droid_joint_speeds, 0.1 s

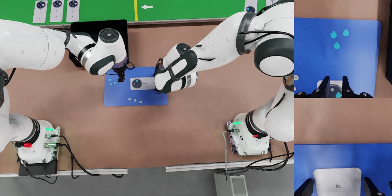R joints 47 25 15 -139 44 179 107, 259 -73 9, -1 28 -96, -100 -1 1, 83. L joints -84 13 25 -138 -10 151 -142, 272 102 81, 1 -2 -100, 100 2 1, 23. Camera -158 -8 1029, 31 -1 -95, -4 -100 0

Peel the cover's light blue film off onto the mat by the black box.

[0.00, 0.00, 0.00, 0.00, 0.00, 0.01, 0.01, 0.11, 0.03, 0.25, -0.10, 0.34, -0.15, -0.12, 0.03, 0.75]
